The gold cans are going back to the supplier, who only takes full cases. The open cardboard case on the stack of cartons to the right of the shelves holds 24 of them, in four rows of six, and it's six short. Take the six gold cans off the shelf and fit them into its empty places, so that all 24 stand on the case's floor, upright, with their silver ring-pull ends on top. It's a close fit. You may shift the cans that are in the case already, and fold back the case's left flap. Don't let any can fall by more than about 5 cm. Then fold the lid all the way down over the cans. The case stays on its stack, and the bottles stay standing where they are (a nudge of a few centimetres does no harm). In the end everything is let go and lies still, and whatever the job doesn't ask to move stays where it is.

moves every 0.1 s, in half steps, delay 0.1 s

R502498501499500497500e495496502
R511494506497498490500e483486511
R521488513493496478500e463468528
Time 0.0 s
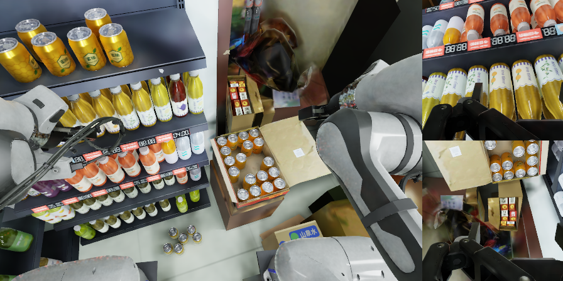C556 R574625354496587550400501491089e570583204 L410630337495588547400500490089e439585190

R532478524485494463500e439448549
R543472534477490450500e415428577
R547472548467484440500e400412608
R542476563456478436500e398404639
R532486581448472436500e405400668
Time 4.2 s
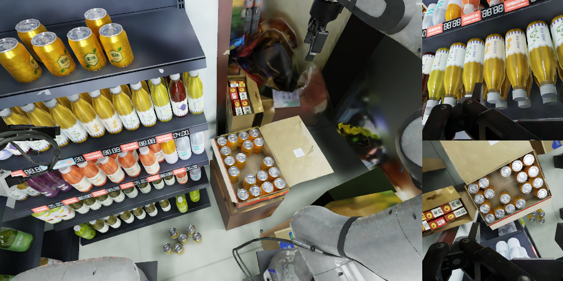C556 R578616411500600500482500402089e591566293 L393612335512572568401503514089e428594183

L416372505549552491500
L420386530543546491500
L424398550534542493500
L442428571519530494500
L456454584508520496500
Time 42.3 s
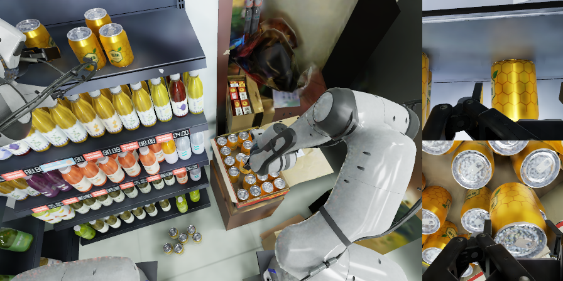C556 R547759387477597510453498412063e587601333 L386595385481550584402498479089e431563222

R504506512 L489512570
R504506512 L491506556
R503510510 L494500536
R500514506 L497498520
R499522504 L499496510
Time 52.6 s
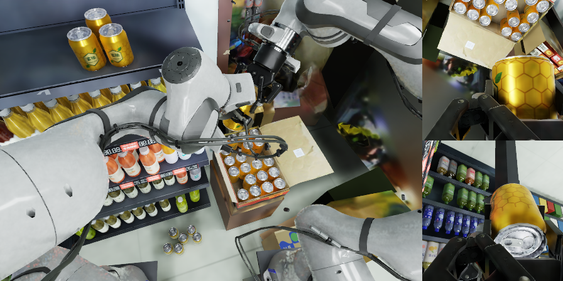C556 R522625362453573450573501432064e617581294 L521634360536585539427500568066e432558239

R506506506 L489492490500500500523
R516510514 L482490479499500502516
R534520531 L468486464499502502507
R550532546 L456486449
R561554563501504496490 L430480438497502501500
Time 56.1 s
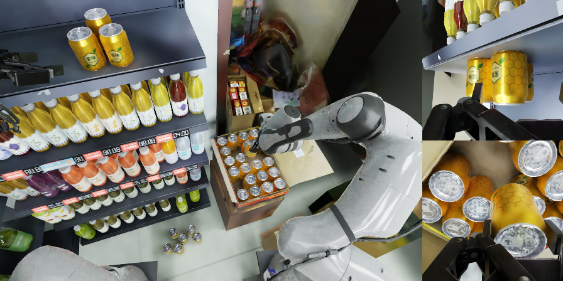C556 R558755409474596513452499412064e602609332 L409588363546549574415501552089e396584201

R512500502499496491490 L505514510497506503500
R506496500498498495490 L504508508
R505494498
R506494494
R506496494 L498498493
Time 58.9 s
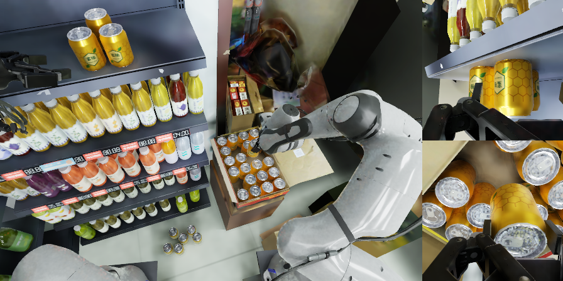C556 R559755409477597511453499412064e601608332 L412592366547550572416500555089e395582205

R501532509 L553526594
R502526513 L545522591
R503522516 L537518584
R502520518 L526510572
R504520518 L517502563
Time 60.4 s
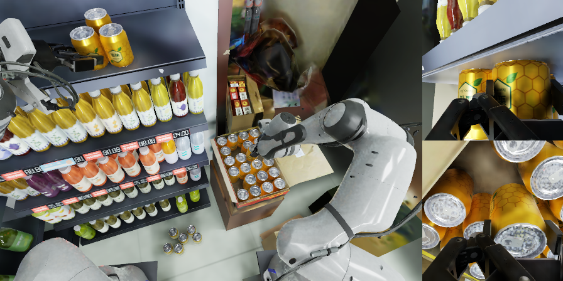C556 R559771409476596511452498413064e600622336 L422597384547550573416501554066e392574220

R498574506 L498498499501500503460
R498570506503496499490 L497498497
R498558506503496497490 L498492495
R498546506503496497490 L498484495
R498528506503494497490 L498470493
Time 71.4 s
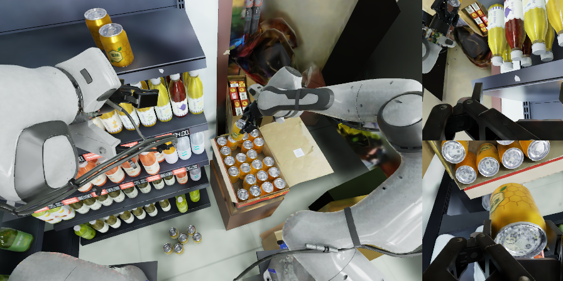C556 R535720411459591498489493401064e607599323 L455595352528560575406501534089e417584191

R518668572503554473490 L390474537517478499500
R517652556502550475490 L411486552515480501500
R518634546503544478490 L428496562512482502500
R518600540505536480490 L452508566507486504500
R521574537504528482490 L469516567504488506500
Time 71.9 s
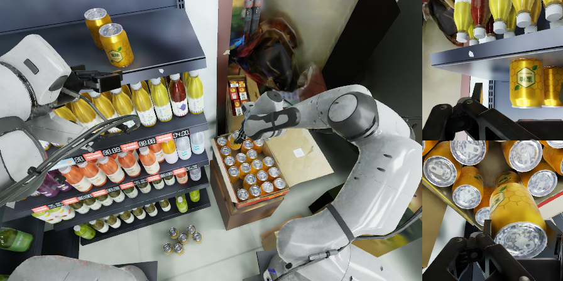C556 R535751416470595508460496408064e594611335 L438588359520550584402504521089e419584191

R522540535505520485490 L482518553502492507500
R524514534504514489490 L490516537499494508500
R525498532505508491490 L494512525499496508500
R526492530505506491490 L496506518499498508500
R525492525505506491490 L497506514499498508500
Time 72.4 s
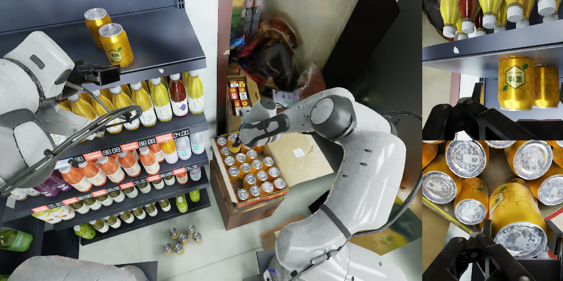C556 R535756418473596510455497411064e590615338 L437589363518549585402503519089e420581194

R524494523503506491490 L497506514497498508500
R520494517503504492490 L498506512497498508500
R513492511502502494490 L501504511498498506500
R507492504 L502502507
R504494499 L501502504
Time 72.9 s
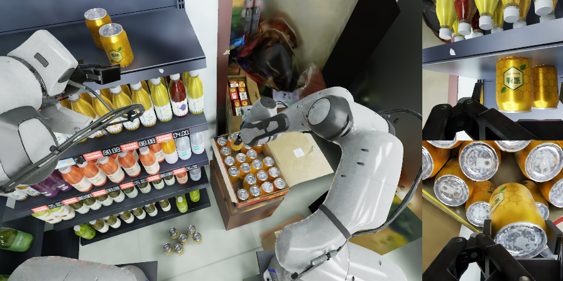C556 R537755421476596513453500412064e589615339 L436590364516550585402500518089e421579196

R503496497
R502498494
R501500492 L499498496
R501500492 L499498496
R501500492 L499498496
R500500494 L501500496
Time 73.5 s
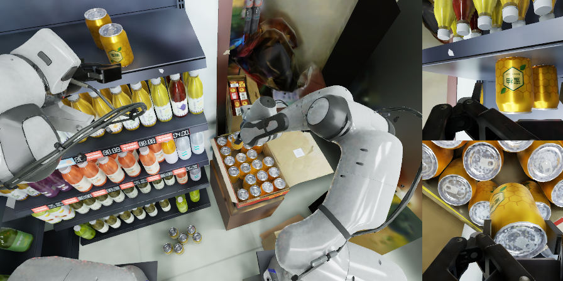C556 R538755421477596513453500412064e588614339 L436590365516550585402500518089e422579196

R500500494 L501500496
L501500496
L501500496
L501500496
hold
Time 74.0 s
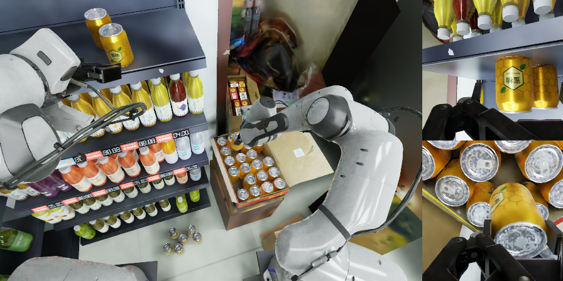C556 R538755420477597512453500412064e588614338 L436590365516550585402500518089e422579196

L501502496
L501504498
L501504498
L501506498
R503508499 L501508509
R503516497 L501512522
R503524499 L502518543
R500530500 L503522565
R495526502 L507526585
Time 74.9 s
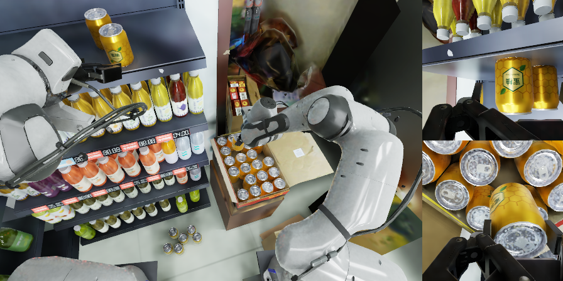C556 R539756419478597512453500412064e588614338 L436591367515550585402500517089e422576199

R492522506 L513526597
R489518509 L516520601
R490516511 L516514601
R490514511 L515508592
R492514512 L514504583
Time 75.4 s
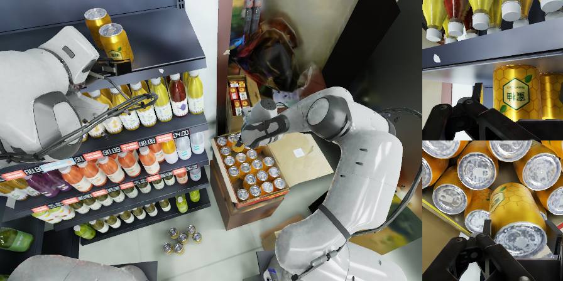C556 R539758419477597512453499412064e588615339 L438597381515551585402500517089e421568212

R494516511 L512500570
R496518511 L510498558
R497522509 L509496543
R499528508 L506494532
R500536506 L505492523
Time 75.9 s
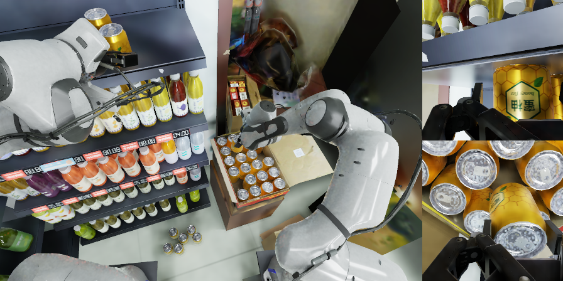C556 R538761419476596512453500412064e588619340 L439598387515551585402500517089e421564220

R500542506 L504490518
R500552506 L503490516503504499460
R499560508 L503494516503502499460
R499566508 L502498511501502498460
R499572510 L502500507500500500460
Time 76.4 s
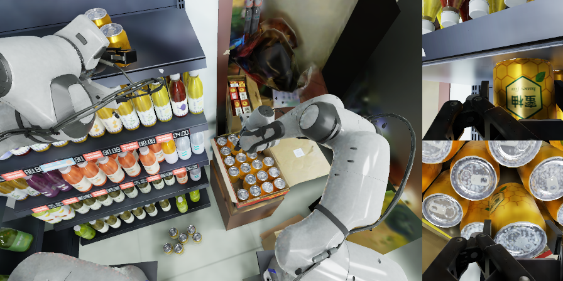C556 R538770419477596512453499412064e587626342 L439597389516550585402500518066e421563222

R499570510 L501500503500500500460
R499568510 L500500500500500500460
R499556510 L501500498500500500460
R501544511 L501500498500500500460
R501528511 L501492498
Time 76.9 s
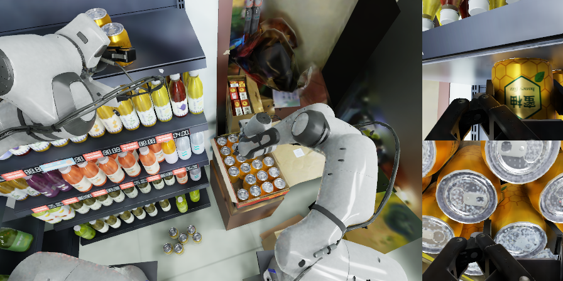C556 R538781419476596512452499412064e585635343 L439597390516550585402500518065e421563223

R501514511 L501486498
R501506509501496498514 L501474496
R502506505501496498511 L500462494
R503506503501496498511 L503454478
R503506499 L505452461
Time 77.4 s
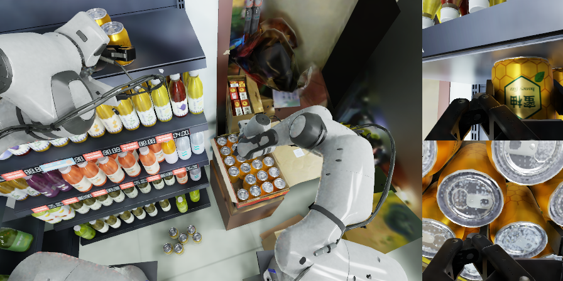C556 R538782421476596513453501412075e585637343 L440596390517550585402500519065e421563222

R503490492 L508458439
R504472489 L506466420
R505436487 L506476401
R504404482 L505488386
R504360476 L510498372
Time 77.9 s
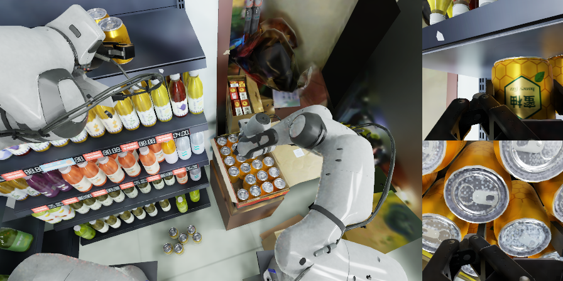C556 R538779423477596514454502411075e586633342 L442590381518550585402500521065e421568213

R503328467495500502500 L513502363
R507306449491488508500 L530514369497498501490
R514298429488476511500 L546526378495500502490
R519298413487464513500 L562538399492504506490
R522302404489458515500 L574548418487508506490
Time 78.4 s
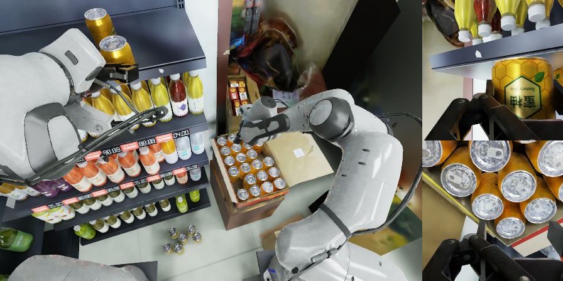C556 R537748423471595513462501407075e594614336 L451592362521552582403499525065e421578198

R518308398489454515514 L584552438485510507490
R512310396490452516514 L592554453485512507490
R507312399490452516511 L594554465485514507490
R504314400490452516500 L596556471484514505490
R506316403493452515500 L596556478484514505490
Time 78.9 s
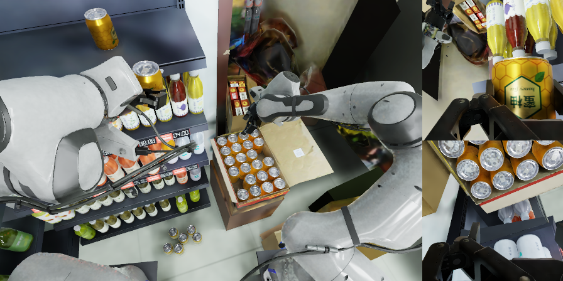C556 R539714413459591500490495401089e610598320 L468602354527561574407496537065e419580195

R506318407493452515500 L598558485481514506490
R508320410493452515500 L599558487481514506490
R509322412493452515500 L601554490481512506490
R509322417495452515500 L601548494481512506490
R509320423495454515500 L602544497481512506490
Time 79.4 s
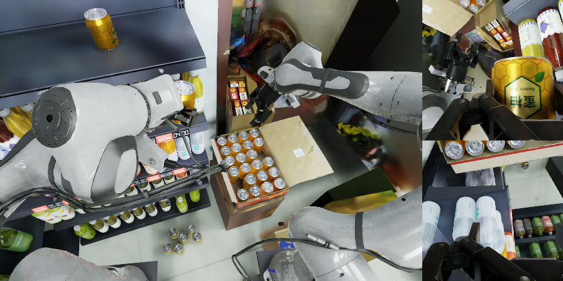C556 R540678399451585483522493403089e618589305 L488616350533571563414496550065e417573205

R508318427497454516500 L603544501481514506490
R505316428497452516500 L604546506481514506490
R499316423496452518500 L603548514480514508490
R491318421496452518500 L602550522480514508490
R479322413496452518500 L594546534483514507490
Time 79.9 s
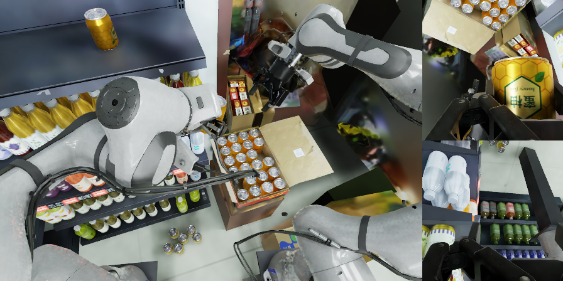C556 R540649389450581469546494411089e619586300 L505625350535578551420497560065e421565218

R468328407495452520500 L587542542485514507490
R457348403496454518500 L572534550487512506490
R449368402496458518500 L560526554490512505490
R449402413497464516500 L547518550492510504490
R454426425497470514500 L536510544493508502490
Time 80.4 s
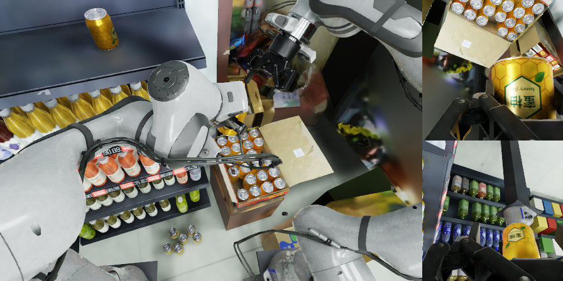C556 R532623375452576455567498426089e617583299 L518634356536584541425500567065e428559234

R471454448497478509500 L521500530
R485468463497486508500 L511492518
R496478475496490507500 L503486510
R499478478496492505500 L499484504
R501480479496494505500 L495484502
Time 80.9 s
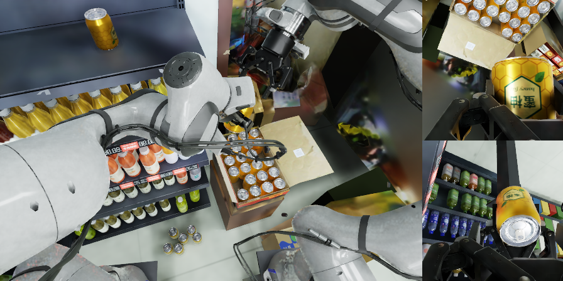C556 R528620370453574452572500430089e616583299 L521636360537585538427501568065e431558241

R500480481497494503500 L493484502
R499482485 L494486500
R501488490 L494490498
R502494494 L495494496
L496496494
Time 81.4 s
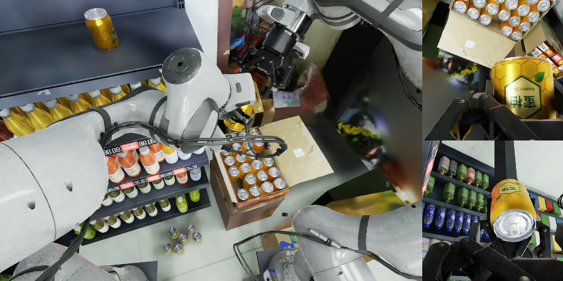C556 R528617368453572449574500432089e616583299 L521634360537585538427501568065e431558241

L495498496
R504502501 L495500496
R504502501 L496502499
R504502501 L496502499
L496504499
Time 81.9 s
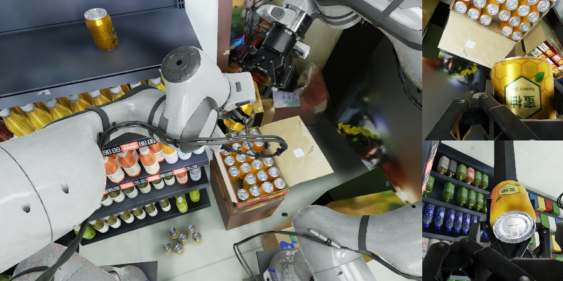C556 R528617368453573450574500432089e616583299 L521634360537585538427501568065e431558241

L496504499
L496504499
L496504499
hold
hold
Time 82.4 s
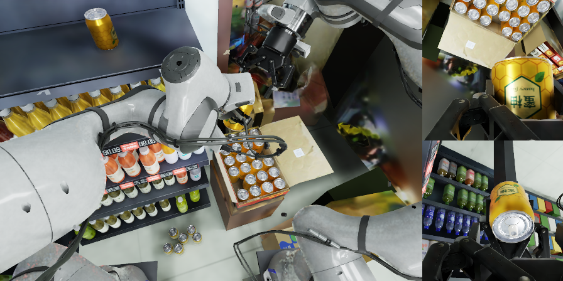C556 R528617368454573450573500432089e615582298 L521634360537585538427501568065e431558241

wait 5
R491510490
R482516483
R475524475
R469530473
R467532474
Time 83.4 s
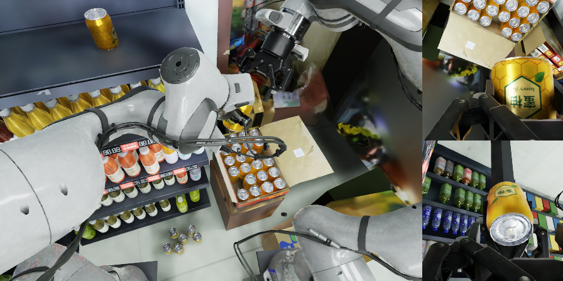C556 R527620365455572448574498433089e616582298 L520634360537585538427501568065e431558240

R468530476505504504500
R472524482505504504500
R475518485505504504500
R480508491505502504500
R483502494505502504500
